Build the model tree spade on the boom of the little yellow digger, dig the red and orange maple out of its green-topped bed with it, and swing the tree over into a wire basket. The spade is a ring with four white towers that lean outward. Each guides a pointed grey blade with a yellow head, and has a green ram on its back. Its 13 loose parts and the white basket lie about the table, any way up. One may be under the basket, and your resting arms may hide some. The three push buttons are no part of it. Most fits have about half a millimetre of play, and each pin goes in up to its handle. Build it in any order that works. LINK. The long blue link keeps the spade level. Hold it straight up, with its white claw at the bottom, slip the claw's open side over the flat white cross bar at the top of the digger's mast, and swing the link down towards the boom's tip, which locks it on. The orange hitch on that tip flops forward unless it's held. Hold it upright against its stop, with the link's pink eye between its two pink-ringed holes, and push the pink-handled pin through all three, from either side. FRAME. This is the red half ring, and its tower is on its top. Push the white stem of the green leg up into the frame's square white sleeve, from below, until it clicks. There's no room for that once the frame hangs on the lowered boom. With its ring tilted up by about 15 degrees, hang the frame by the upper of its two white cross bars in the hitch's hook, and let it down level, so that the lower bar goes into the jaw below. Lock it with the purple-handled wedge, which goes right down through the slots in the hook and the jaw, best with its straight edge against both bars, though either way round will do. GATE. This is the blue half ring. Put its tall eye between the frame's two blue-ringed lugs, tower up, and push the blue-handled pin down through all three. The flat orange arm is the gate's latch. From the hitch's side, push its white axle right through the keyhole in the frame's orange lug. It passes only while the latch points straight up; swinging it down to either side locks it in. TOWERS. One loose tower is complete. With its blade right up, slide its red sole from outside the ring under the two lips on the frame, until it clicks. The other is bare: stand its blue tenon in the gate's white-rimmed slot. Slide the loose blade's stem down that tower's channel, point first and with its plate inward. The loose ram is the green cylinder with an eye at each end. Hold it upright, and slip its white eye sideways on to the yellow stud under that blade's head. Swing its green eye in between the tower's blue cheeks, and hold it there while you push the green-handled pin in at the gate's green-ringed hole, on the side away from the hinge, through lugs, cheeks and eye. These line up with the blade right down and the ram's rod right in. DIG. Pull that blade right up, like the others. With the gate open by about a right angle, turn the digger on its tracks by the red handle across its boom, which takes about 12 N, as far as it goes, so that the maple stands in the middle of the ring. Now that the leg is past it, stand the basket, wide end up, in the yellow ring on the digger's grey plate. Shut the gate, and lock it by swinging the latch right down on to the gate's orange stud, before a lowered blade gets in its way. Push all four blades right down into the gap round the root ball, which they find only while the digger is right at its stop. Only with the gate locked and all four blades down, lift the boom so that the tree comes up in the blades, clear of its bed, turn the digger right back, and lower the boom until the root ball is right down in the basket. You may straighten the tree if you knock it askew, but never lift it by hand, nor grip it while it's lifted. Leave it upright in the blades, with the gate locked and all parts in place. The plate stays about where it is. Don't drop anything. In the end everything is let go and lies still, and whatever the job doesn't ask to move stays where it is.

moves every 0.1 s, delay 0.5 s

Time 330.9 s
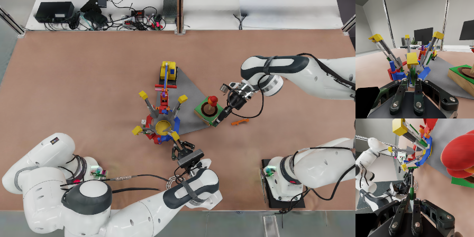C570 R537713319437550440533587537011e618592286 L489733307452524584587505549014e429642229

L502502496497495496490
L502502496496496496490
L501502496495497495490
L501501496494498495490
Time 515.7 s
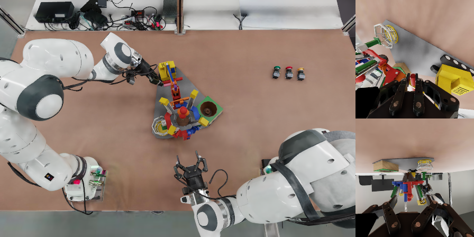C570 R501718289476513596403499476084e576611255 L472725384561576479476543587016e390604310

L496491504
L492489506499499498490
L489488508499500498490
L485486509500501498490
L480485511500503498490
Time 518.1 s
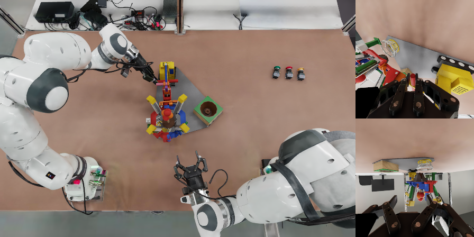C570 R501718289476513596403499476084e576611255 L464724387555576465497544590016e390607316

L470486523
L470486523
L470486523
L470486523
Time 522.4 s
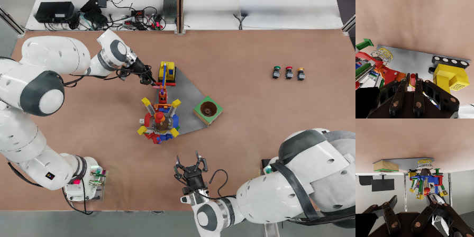C570 R501718289476513596403499476084e576611255 L461730387554581478504524597017e389605312

L494516503508498499490
L494515503508498499490
L495515503507498500490
L495514503507498500490
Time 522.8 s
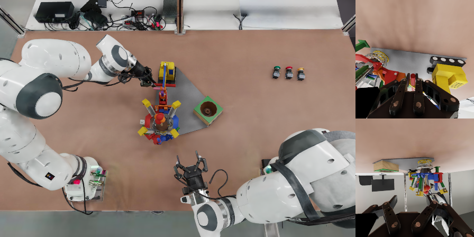C570 R501718289476513596403499476084e576611255 L461732386555582485504515599017e389604311

L495514502507499500490
L495514502507499500490
L495515501506499500490
L496516501505499500490
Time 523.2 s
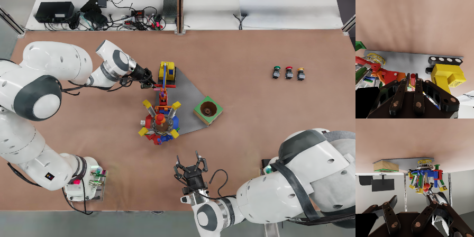C570 R501718289476513596403499476084e576611255 L461735386556583491504508600017e389603310

L495518500504499501490
L495520499503500502490
L495520499502500502490
L495523498502500503490
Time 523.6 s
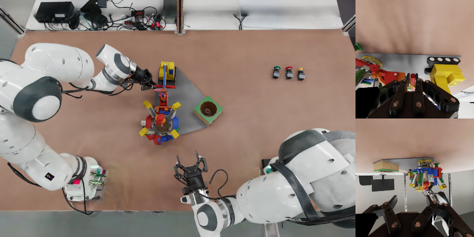C570 R501718289476513596403499476084e576611255 L461736387556583497504501600017e390603309

L495526497501501503490
L495526497501501503490
L495526497501501503490
L495526497501501503490
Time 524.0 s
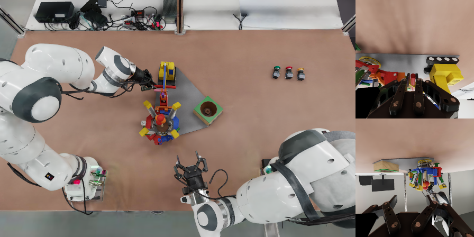C570 R501718289476513596403499476084e576611255 L461736387557582498503500600017e390603309

L495526497501501503490
L495526497501501503490
L495526497501501503490
L495526497501501503490
L495526497501501503490
L493524497501501503514
L491523497501501503514
L487517497501501503514
L483511497501501503506
L478503497501501503500
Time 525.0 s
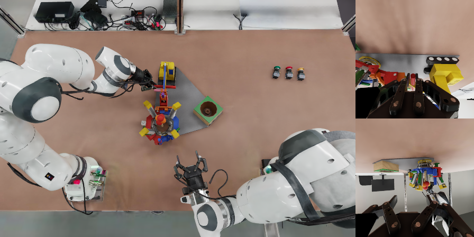C570 R501718289476513596403499476084e576611255 L461736387557582499503500600017e390603309

L472497495500501504500
L467493494500501504500
L465491492499502504500
L466488490498503501500
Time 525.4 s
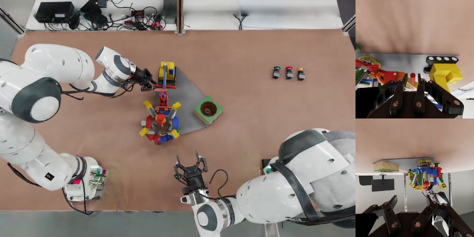C570 R501718289476513596403499476084e576611255 L461735387558582499503499600031e389602308

L468485489497503498500
L469483490496502495540
L470481491497502493540
L472480492497502492540
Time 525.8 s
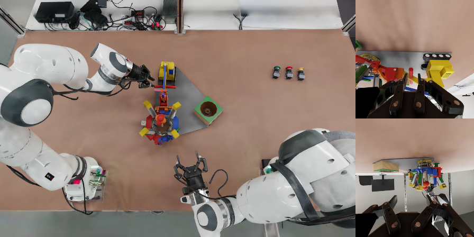C570 R501718289476513596403499476084e576611255 L458727389559581503501496600031e385599304

L474479492498502490540
L476482493499502490528
L478485494500502490515
L482493496500501492500
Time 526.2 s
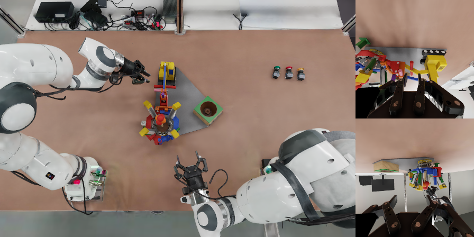C570 R501718289476513596403499476084e576611255 L453715388565576501500498600045e378595298

L485500497500501494500
L489510497500501497500
L491517498
L492522499
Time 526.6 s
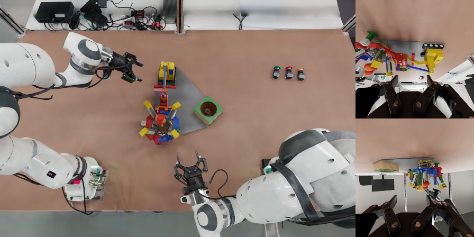C570 R501718289476513596403499476084e576611255 L449702388574567500500501600085e372593292

L492524499
L492524500
L492522501
L495518503
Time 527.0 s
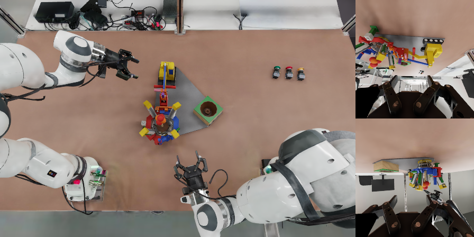C570 R501718289476513596403499476084e576611255 L447696387578562500499501600085e369592289

L498512505
L501505504
L502500505
L502496505
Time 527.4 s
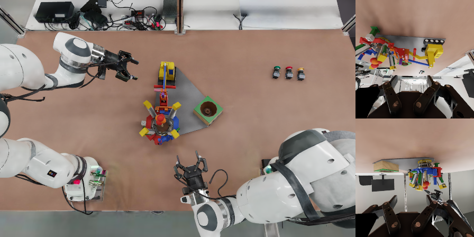C570 R501718289476513596403499476084e576611255 L445699386578562499500501600085e369592289

L502496503
L502498501
hold
hold
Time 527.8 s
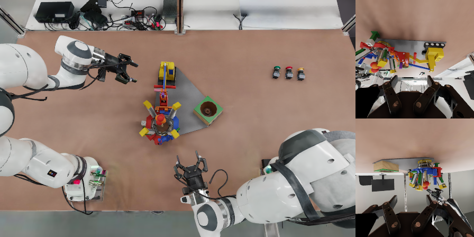C570 R501718289476513596403499476084e576611255 L444702386578563499501501600085e370592291

hold
hold
hold
hold
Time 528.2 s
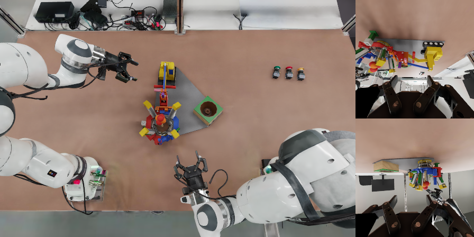C570 R501718289476513596403499476084e576611255 L445701387578563499501500600085e371593292

hold
hold
hold
hold
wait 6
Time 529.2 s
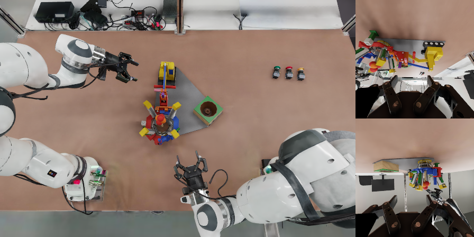C570 R501718289476513596403499476084e576611255 L445702387578563499501501600085e371593292

done
